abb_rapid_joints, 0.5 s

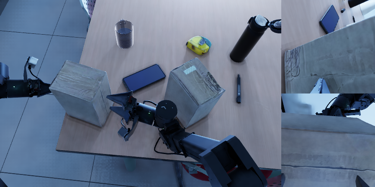R joints 37 132 71 63 -41 -91, 380 135 117, 17 98 1, -2 -1 100, 84. L joints 26 117 86 -59 66 32, 408 332 118, 40 -82 -41, -29 -53 80, 0. Camera 100 9 758, 46 6 -89, 15 -99 1
T_ROB_R: MoveAbsJ [37.2,131.6,71.2,62.9,-41.4,-91.0], vmax, fine, tool0;
T_ROB_R: g_MoveTo 84.3;
T_ROB_L: MoveAbsJ [25.5,117.5,85.7,-59.1,65.8,32.0], vmax, fine, tool0;
T_ROB_L: g_MoveTo 0.0;

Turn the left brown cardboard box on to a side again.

T_ROB_R: MoveAbsJ [37.3,131.6,70.8,63.3,-41.4,-91.1], vmax, fine, tool0;
T_ROB_R: g_MoveTo 83.8;
T_ROB_L: MoveAbsJ [25.5,117.5,85.7,-59.2,65.9,32.0], vmax, fine, tool0;
